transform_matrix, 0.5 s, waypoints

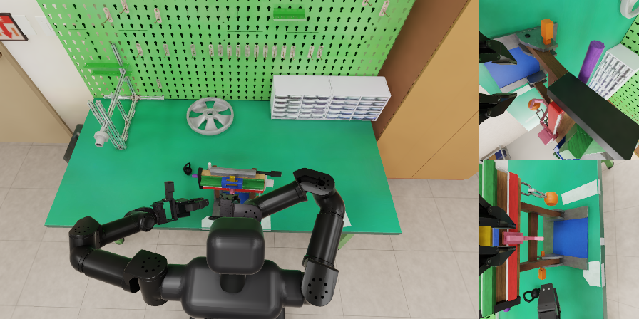R 384 34 279, 58 -3 -81, 4 100 0, 27. L 421 166 155, 48 -80 -36, -45 -58 68, 43. Camera -151 -29 1428, 54 2 -84, 4 -100 0
right matrix: -0.812 0.038 0.583 0.384 0.029 0.999 -0.025 0.034 -0.583 -0.003 -0.812 0.279; gripper: 0.027
left matrix: 0.752 -0.452 0.480 0.421 0.162 -0.579 -0.799 0.166 0.639 0.679 -0.362 0.155; gripper: 0.043

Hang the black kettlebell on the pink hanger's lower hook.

right matrix: -0.811 0.038 0.584 0.384 0.029 0.999 -0.026 0.034 -0.584 -0.004 -0.811 0.280
left matrix: 0.632 -0.400 0.664 0.466 0.181 -0.757 -0.628 0.197 0.754 0.516 -0.406 0.124; gripper: 0.047
